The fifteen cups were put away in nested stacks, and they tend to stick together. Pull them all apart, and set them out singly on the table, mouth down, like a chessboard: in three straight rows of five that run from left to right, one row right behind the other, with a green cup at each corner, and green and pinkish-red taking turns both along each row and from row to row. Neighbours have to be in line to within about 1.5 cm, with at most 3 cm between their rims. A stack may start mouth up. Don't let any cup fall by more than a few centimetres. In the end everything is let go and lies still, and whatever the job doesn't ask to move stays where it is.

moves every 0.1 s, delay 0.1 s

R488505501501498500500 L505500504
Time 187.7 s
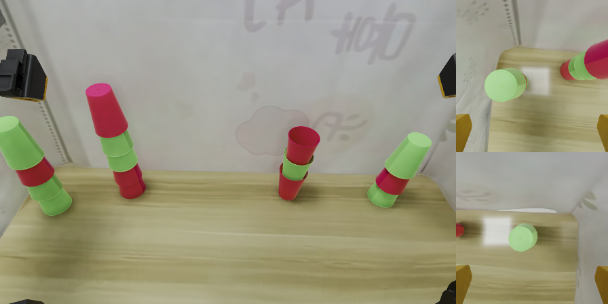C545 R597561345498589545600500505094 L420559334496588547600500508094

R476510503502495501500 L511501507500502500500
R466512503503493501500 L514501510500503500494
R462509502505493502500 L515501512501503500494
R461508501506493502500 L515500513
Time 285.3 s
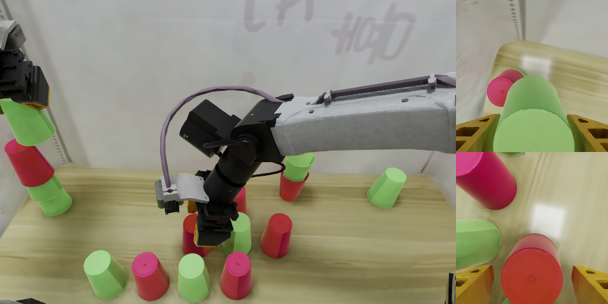C545 R487615315456588484473504596059 L423568339493592538598500519047

R493437506504510507500 L529515493500506500490
R495436506504513507500 L523514492500504500490
R507441513505518507500 L524515492500505499490
R519449520505522507500 L526517493500506499490
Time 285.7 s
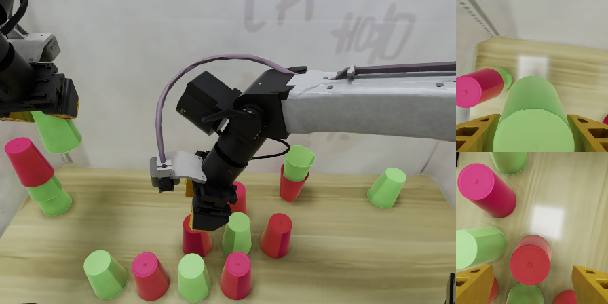C545 R486602317452587489481502598059 L432572339496592539600500510047

R522461518504520505500 L521516493499505499490
R530473522504522504500 L520519492499505499490
R534483524503524503500 L522523493500506499490
R529487519502520502500 L518519492499505499490
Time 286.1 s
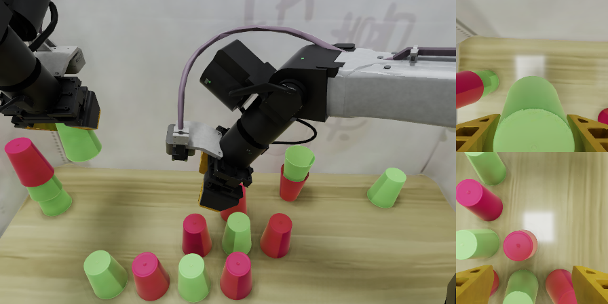C545 R494595322447585501501500600059 L440577338500592539600499501047

R530485521503522503507 L517523492499506500490
R533485522503523504507 L518528493500507499490
R528486517503519503500 L514524492499506499490
R529485520504521503509 L510527491498506499490
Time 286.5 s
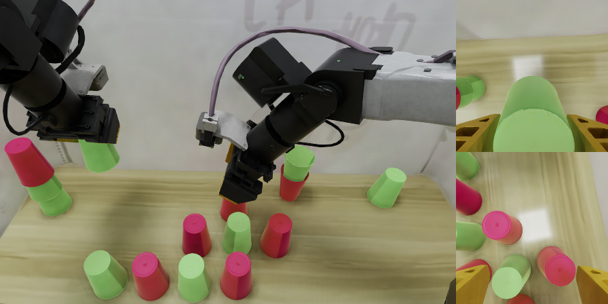C545 R503594328447584511520499598066 L445585338503593538600499494047

R532486521504523503509 L508531493499508499490
R528488518503519502500 L507526491499507499490
R530486520503521503510 L508529490498509499490
R533487522504523504510 L509531493500510499490
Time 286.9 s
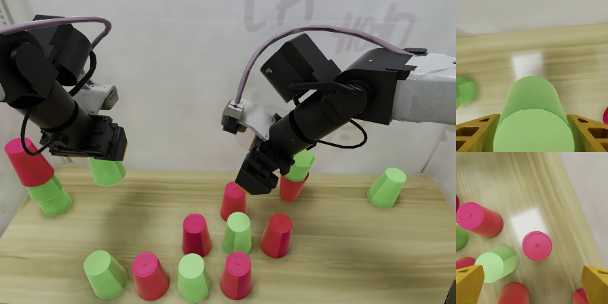C545 R510593333448583521537499593079 L446592338504592538599500490047

R527488517503519503500 L508527492499509499490
R530486519504521503509 L506529490498508499490
R533487522504523503509 L506532493499508498490
R530488518503520503500 L505529491498507498490
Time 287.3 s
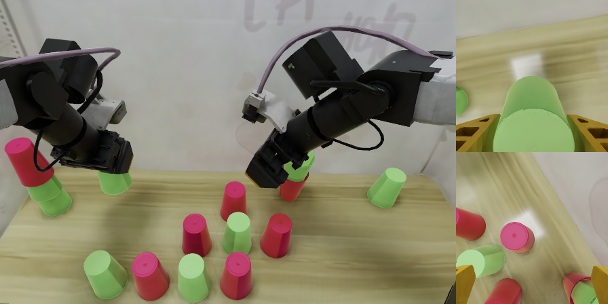C545 R519593339452582531554500584092 L447601338507592538598500483047

R532489520504520503500 L503530490497506498490
R532491519504520503500 L503530492498505498490
R533493519504520502500 L502532491498504499490
R527497516504517502500 L501530491497502499490
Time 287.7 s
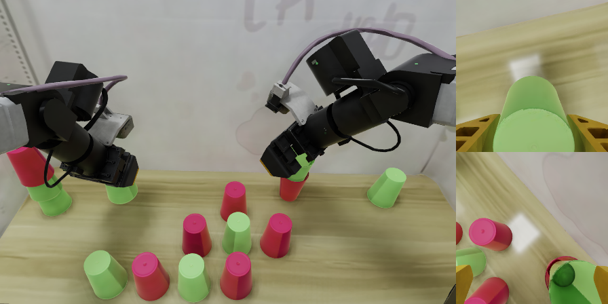C545 R529594345457581540569501572092 L448609338509592538597500477047

R521500512504515502500 L501526491496501499490
R517502509503513502500 L501523491496501499490
R514500507503511501500 L501520492497501499490
R513497507503510501500 L501519492497501499490
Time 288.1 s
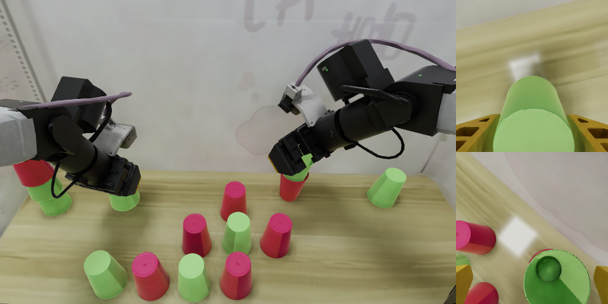C545 R533598348460581544576502565092 L448613338509592538597500477047

R512496506504509501500 L501518491497501499490
R512496506504509501500 L501518491497501499490
R512496506504509501500 L501517491497501499490
R511495507504509501500 L501517491497501499490
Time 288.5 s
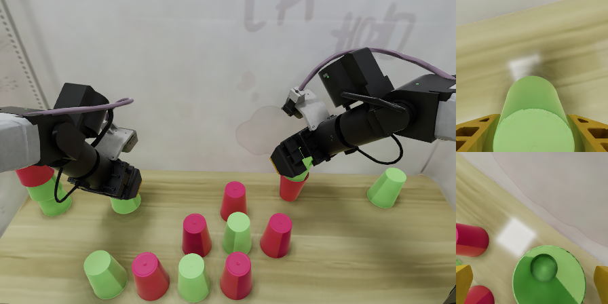C545 R534600348462580546578502562092 L448615338509592538597500477047

R510493506504508501500 L501515491497501499490
R508491504504506501500 L501513491497501499490
R507490504504505501500 L501511492497501499490
R506489504504505501500 L501511492497501498490
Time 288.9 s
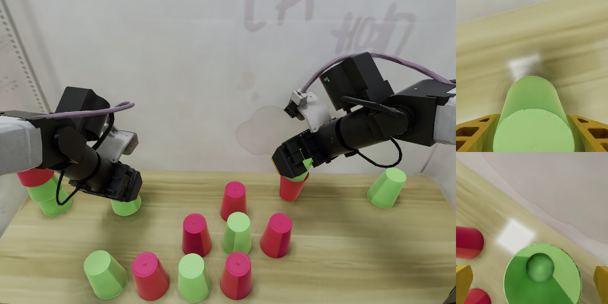C545 R535601349463580547580502560092 L448617337509592537597500477047

R506488504504505501500 L501508493
R506488503504504500500 L501504496
R505490503504503500500
R503494502502502500500
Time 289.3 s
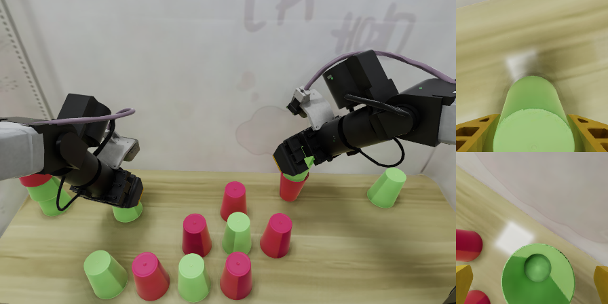C545 R536599350464579550581501558092 L449619336511593535597498476047

R502498501
hold
hold
hold
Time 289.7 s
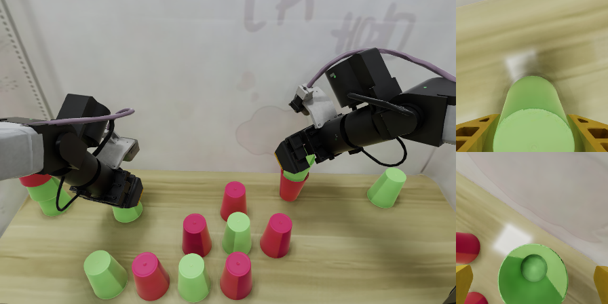C545 R537598350465578551582500557092 L448619335511593535597497476047

hold
R500511499 L499500500500500501514
R501522498 L499500500500500501512
R502531496 L500494505502500500508
R502533496 L501488509504500500500
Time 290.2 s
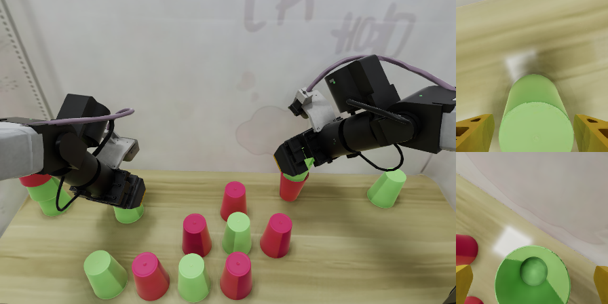C545 R537604350464577552582500557092 L448619335511593535597497476059

R501523497 L501478510504500500500
R500516498 L501469511505500500500
R500512499 L501460512506500500500
R500511499 L501456512506500500500
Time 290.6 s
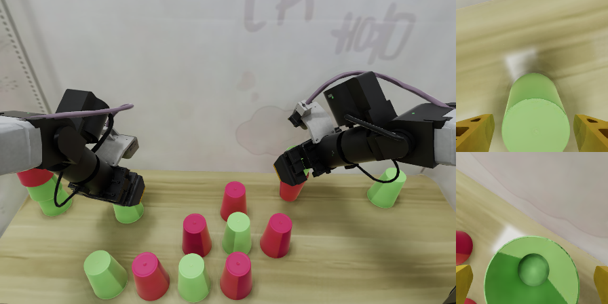C545 R537606350463577553582500557092 L449614336511593534597497476059

R500511499 L501450511506497500500
R500511499 L501446510506495500500
R500509499 L500455510506495500500
R500505499499500499479 L497454510506492500500
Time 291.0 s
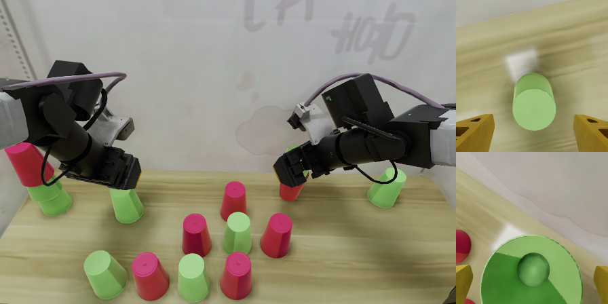C545 R537608349464578551582500557087 L449602337511593535598497478059

R499502499500500500479 L493453507505489501500
R499501500500500500490 L493456508506489501500
R499500499500500500475 L484457508506487501505
R499500499500500500475 L475459505504484501505
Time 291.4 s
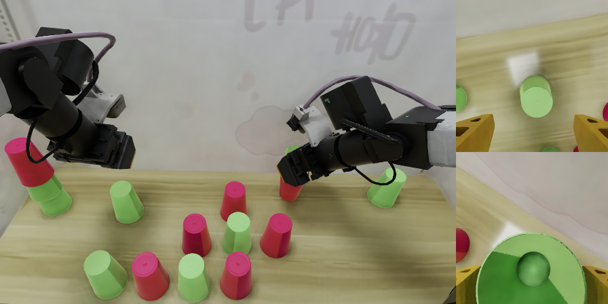C545 R537608349464578551582500557059 L447593337508593536599497485061

R499500500500500500489 L476463507505486501500
R500500500500500500489 L472469507505486502507
R500500500500500500489 L465474505503485502507
L466477505503486502500
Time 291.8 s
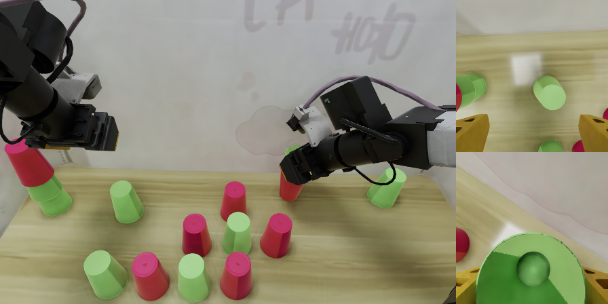C545 R537608349464578551582500557059 L438585338502593538600498500069

R497489503502500501490 L464479506503486502506
R496479506503500502490 L461483504502486502506
R495474508504500502490 L464485504502488502500
R495465508504500503490 L465487504502489502500
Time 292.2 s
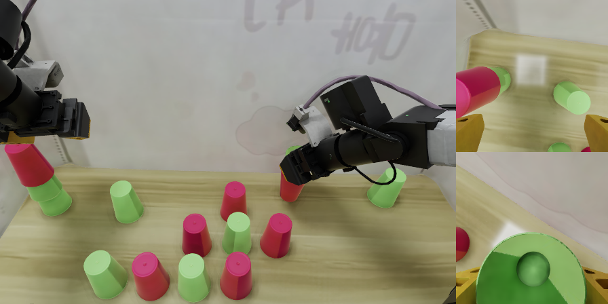C545 R537607349465579550582500557059 L424581338495592539598498518075

R495461508504500503490 L467489503501491502500
R496461507505500503490 L469491503501491502500
R496465506505500504490 L478491503501495502500
R498471504504500503490 L484495503501496502500
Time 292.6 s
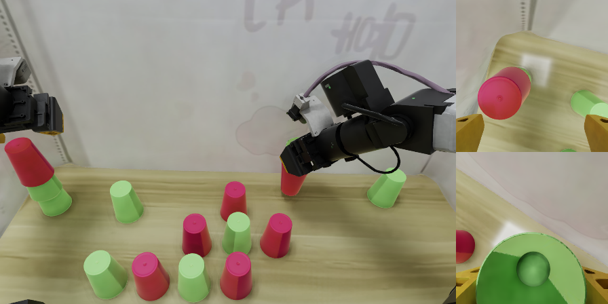C545 R537602350466580550582500557059 L415581338490592537596499527075

R498474502504500503490 L487498504501497502500
R498475502504500503490 L488501504502496502500
R498475502504500503490 L489503503501496502500
R498475503504500503490 L491506500499497501500
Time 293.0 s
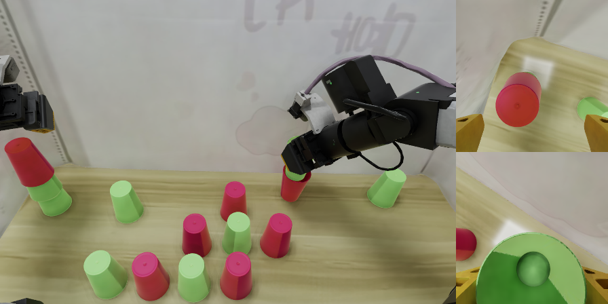C545 R537601349466581549582500557059 L412581339488591539595499530075

R498476503504500503490 L491507499499497501500
R499476502504500503490 L491508500499496501500
R499477502504500503490 L492509499498497501500
R498476503505500503490 L493507499498497501500
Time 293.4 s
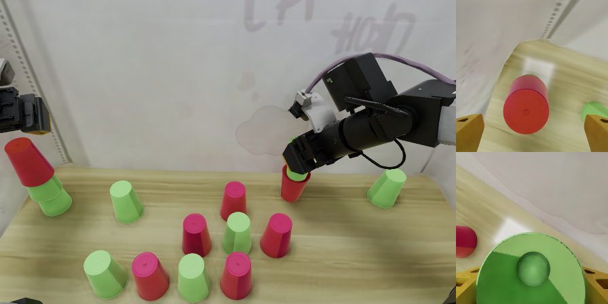C545 R538601349467581548583500557059 L410583339487591539595499532075

R497477504505500503490 L494505499498497501500
R497477504505500503490 L496503500
R498478504505500503490 L497503500
R498478504505500503490 L497502500
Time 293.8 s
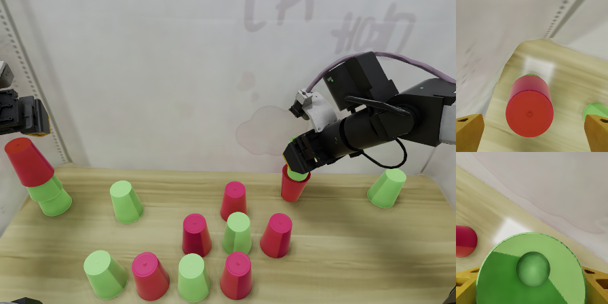C545 R538600349467581548583500556059 L409584339487591538594499533075

R498482503504500503490 L497502500
R499490502 L498502500
R500498500
hold
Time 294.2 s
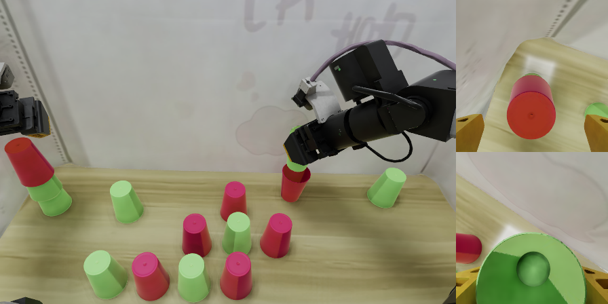C545 R537595350465578551583500556059 L409584339486592537594500534075

hold
hold
hold
hold
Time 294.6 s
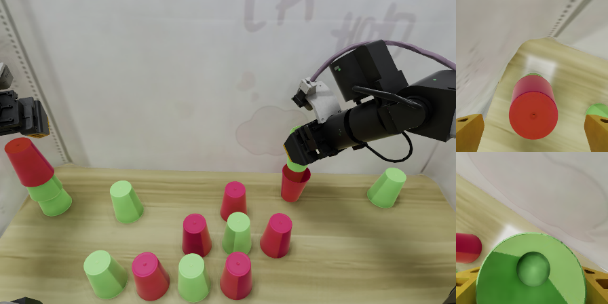C545 R537595350465578551583500556059 L408584339486591538594501535075

L499511500
L498523501
L499530498
L500529496
L500516496
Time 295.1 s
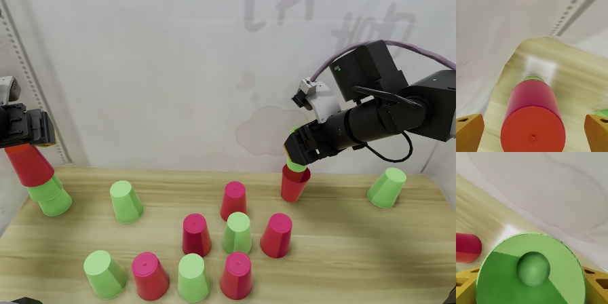C545 R537595350465578551583500556059 L408593340486592537594501535075

L500505496
L499497498502501500486
L499497499502501501486
L500497498502501501493
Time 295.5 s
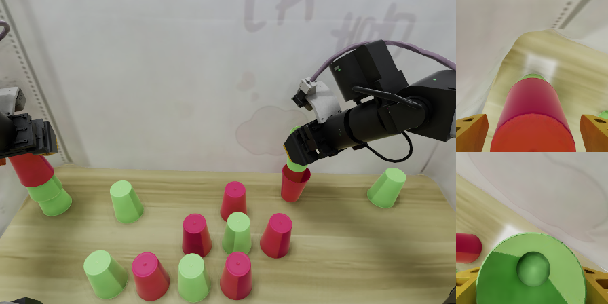C545 R537595350465578551583500556059 L408596339486592536594501535062

L500496498
L500495499
L500495499
L500497500501501500475
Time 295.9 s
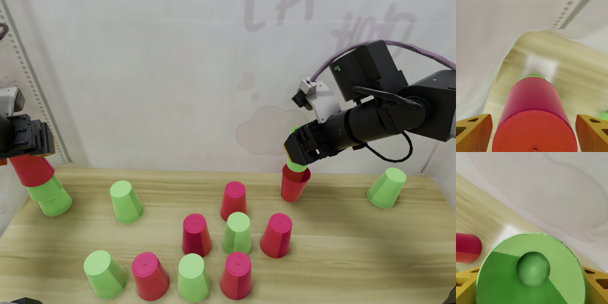C545 R537595350465578551583500556059 L408595339485592537594501535062

L500499500500500500475
L500500500500500500489
L500500500500500500490
L500500500500500500490
L500500500500500500490
L499488504502500501490
L497476507504500501490
L497465507504500501490
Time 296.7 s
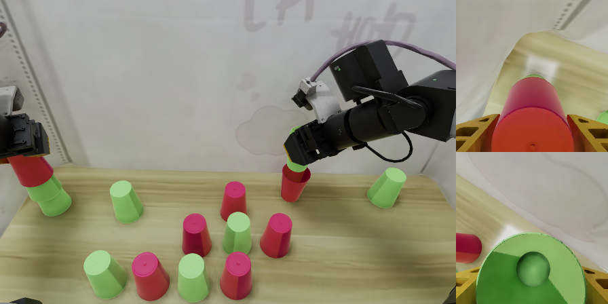C545 R537595350465578551583500556059 L408593339485592537594501535048

L497456508504500502490
L499465504502500500490
L500476501499500499490
L500488501
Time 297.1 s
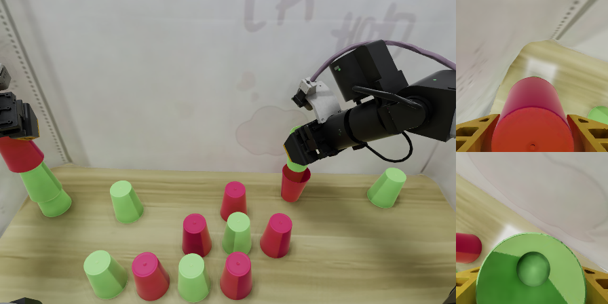C545 R537595350465578551583500556059 L408583338485591538594501535048

L499494505
L499497506
L499497505
L499497505
L499497505
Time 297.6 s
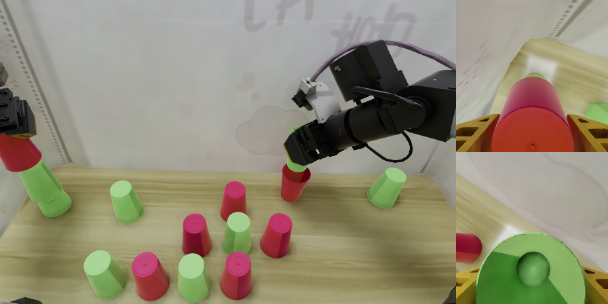C545 R537595350465578551583500556059 L408582338485592537594501535048

L499497505
L500498503
L500499501
L501500500
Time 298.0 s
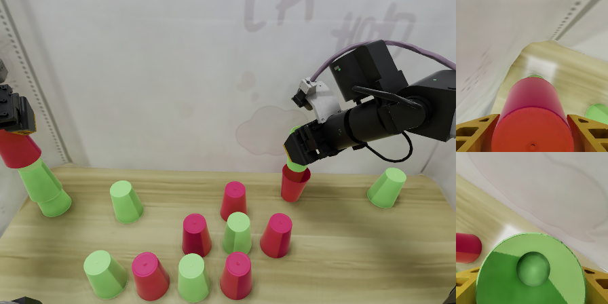C545 R537595350465578551583500556059 L408582339485592537594501535048

hold
L507493497500503500490
L514486493500506500490
L525490489501509501490
L535496486503512501490
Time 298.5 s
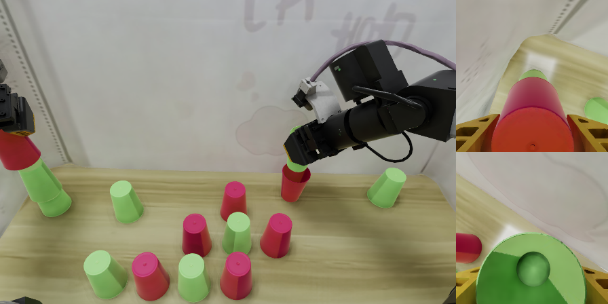C545 R537595350465578551583500556059 L411579337487592537595501530048

L541503481502513501490
L541513476500514500490
L540520476499514500490
L540522476499514500490
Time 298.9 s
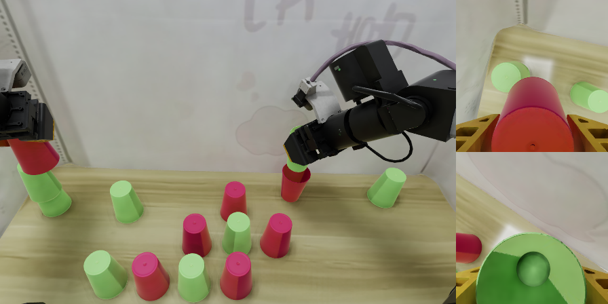C545 R537595350465578551583500556059 L423581331492591540598501518048

L528516483499510500490
L527516484500509500490
L530519482499510500490
L536522477499513500490
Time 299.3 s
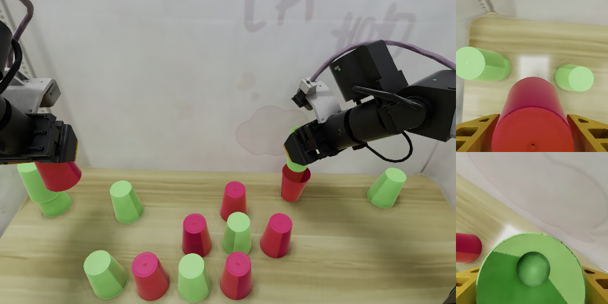C545 R537595350465578551583500556059 L433585326498591540600501503048

L524516483500508500490
L521521484500507501490
L524528484500508501490
L528534480499510501490
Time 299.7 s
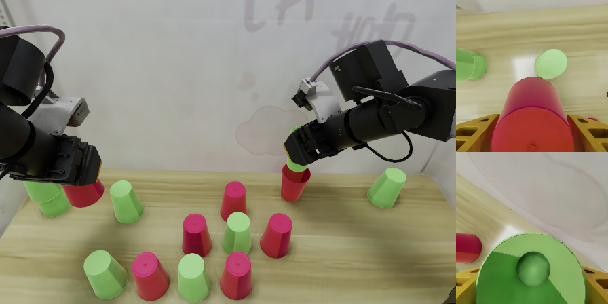C545 R537595350465578551583500556059 L444591321506591541599499487048

L517525485499505501490
L508530489499504502490
L505539493500504502490
L505546490499507502490
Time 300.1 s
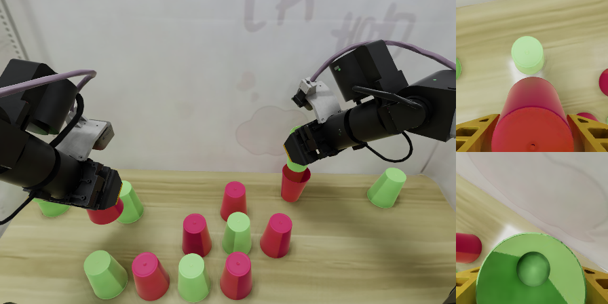C545 R537595350465578551583500556059 L449598320509591541598499481048

L503536489498506502490
L502530491499504502490
L502527494500503502490
L501528493499502502490
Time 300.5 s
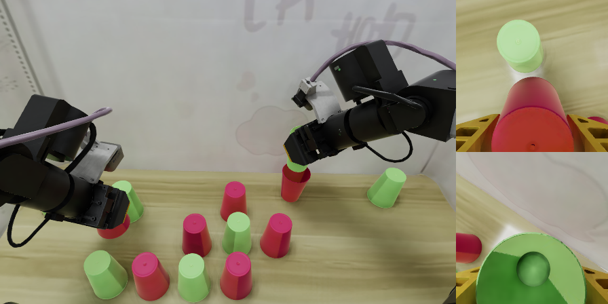C545 R537595350465578551583500556059 L449608319509591541598500478048

L499526493
L499523494
L499520493
L499519493
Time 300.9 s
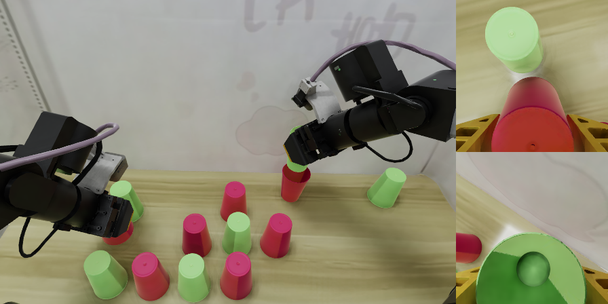C545 R537595350465578551583500556059 L449613319509591541598500478048

L499518493
L499518494
L499519494
L499517493498502502490
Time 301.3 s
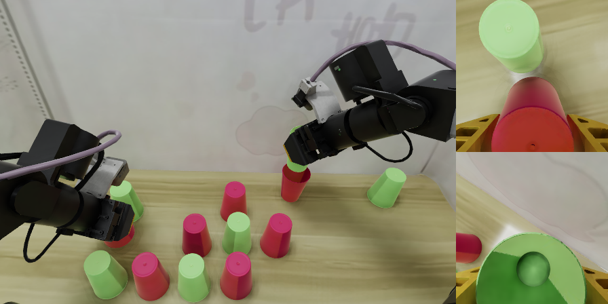C545 R537595350465578551583500556059 L449615319509590542598500478048

L499514492497502502490
L499512493498501502490
L500511494
L499511494
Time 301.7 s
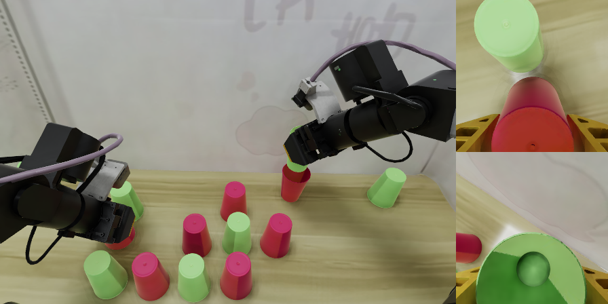C545 R537595350465578551583500556059 L449616318509591541597500478048

L499511494
L499508495
L500504497
L500502499
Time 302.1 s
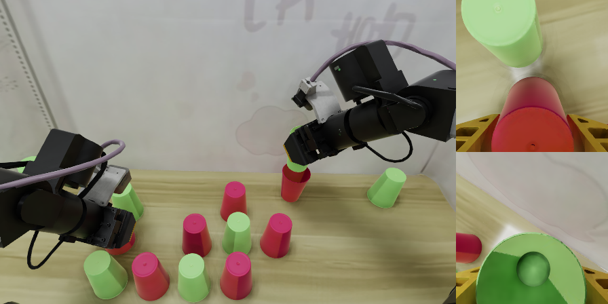C545 R537595350465578551583500556059 L449619317509592539597500476048

hold
hold
hold
hold
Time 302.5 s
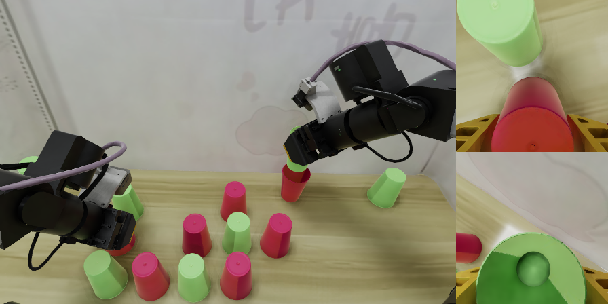C545 R537595350465578551583500556059 L449619317509592539597501476048

hold
R493496498499500502490 L500499500500500499514
R486492496499501504490 L500499500500500499512
R480489495498502508490 L501493504502500499508
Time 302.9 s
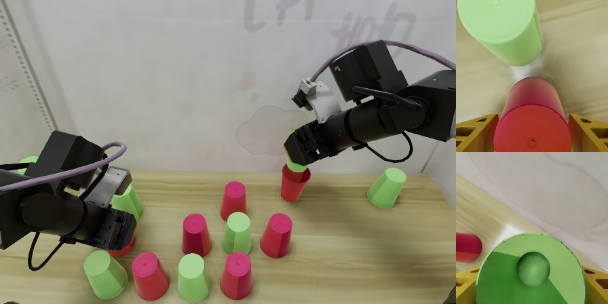C545 R537595349464579551583501556059 L449619317509592539597501476059

R477485497498503512490 L502487507503500499500
R477483498497504516490 L502477508504500499500
R476482499497504519490 L503468509504500498500
R476482497496504521490 L505458511505500498500
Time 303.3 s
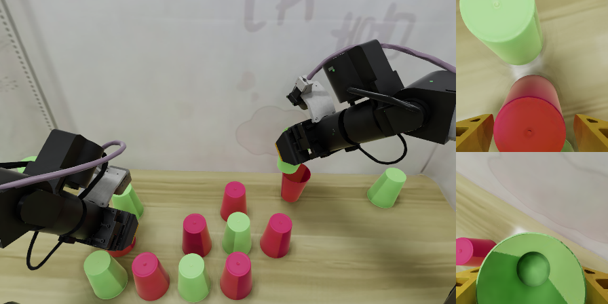C545 R530592348456574551584514552059 L449615317509592539597501477059

R478484494495503522490 L506454512505500498500
R480487492494503521490 L510456513504500491500
R482492489493503521490 L513459515504499485500
R482494489492502520490 L516466513503499479500
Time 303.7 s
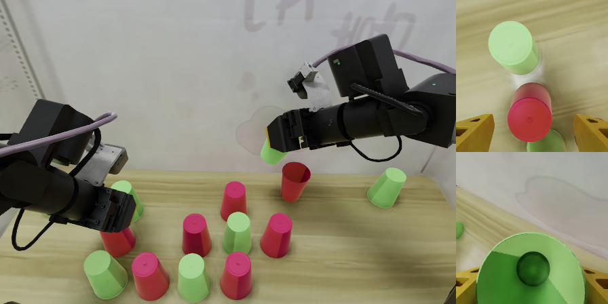C545 R524587348443564551581534548059 L451603320515589543597495477059

R483495489491502520490 L517471511501500475500
R483493489492502520490 L519473510501501472500
R484493489492502520490 L521471511502501471500
R484494488492502520490 L522471512503502470500
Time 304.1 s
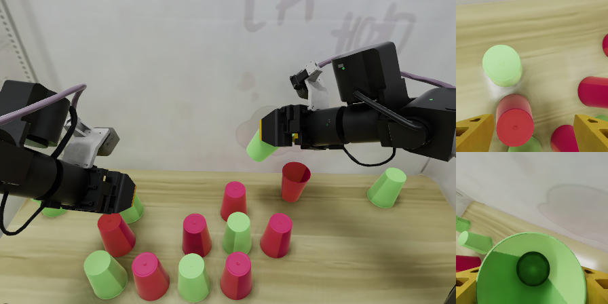C545 R520585347434555551575550544059 L454599322531584544595475480059

R485494489492502519490 L521470511502502470500
R485495489491502519490 L521471510502502470500
R486494490491502519490 L521471510502502470500
R486495490491502519490 L520472509502502469509
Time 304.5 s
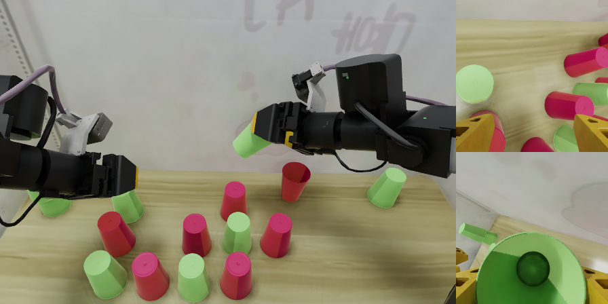C545 R515582346425543551564566539059 L458593326552571548585452479059

R486495489491502519490 L519476507500502469509
R486496490491502519490 L518480504498502469510
R487497490491503518490 L518483501496502469506
R487498492491503518490 L517483501495502469509
